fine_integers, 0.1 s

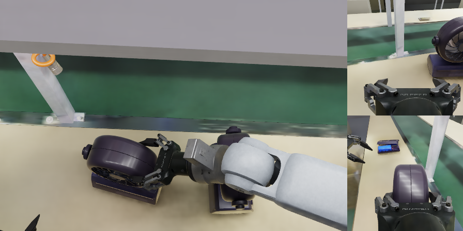R 406 85 199, 17 79 -59, 97 -22 -2, 79. L 293 340 160, 78 -22 -59, -26 -97 3, 102. Camera 157 -19 1151, 36 2 -93, 5 -100 0
40643,8481,19902,-18711,-14798,-9283,7865,29308,33973,16004,26607,-3271,13461,10180

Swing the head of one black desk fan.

41542,7019,20400,-17771,-15577,-9066,3790,29307,33973,16004,26607,-3271,13461,10180
